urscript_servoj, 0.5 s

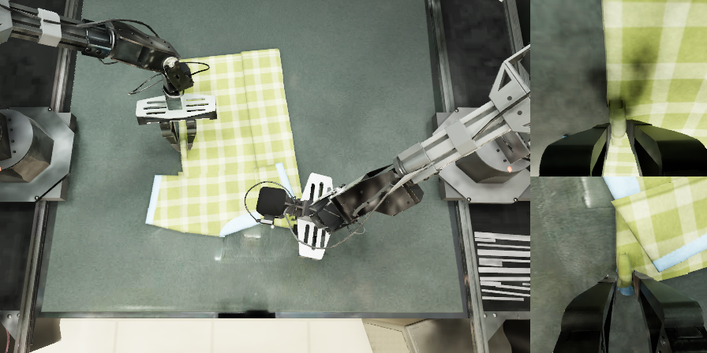R joints 25 16 28 -18 34 48, -142 -90 24, 5 29 -96, 99 -17 0, 12. L joints 17 14 31 -22 54 -64, 22 147 28, -34 -2 -94, 12 -99 -2, 11. Camera -285 -24 862, 28 0 -96, 0 -100 0
servoj([0.4413, 0.2747, 0.4863, -0.3106, 0.5851, 0.8426]) # right
rq_move(196) # right
servoj([0.2996, 0.2510, 0.5369, -0.3815, 0.9406, -1.1188]) # left
rq_move(198) # left

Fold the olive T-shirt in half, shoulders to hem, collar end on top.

rq_move(255) # right
servoj([0.2334, 0.5036, -0.0985, -0.2484, 1.6714, -1.4691]) # left
rq_move(255) # left
